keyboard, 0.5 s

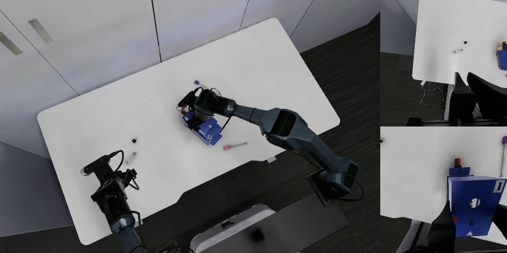R 69 1111 332, -1 100 1, 67 0 74, 70. L -215 958 83, -17 95 25, 83 0 56, 20. Camera 1229, 2 96 27, 100 -2 0

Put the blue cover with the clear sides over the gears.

R> f19 x16 L> x1
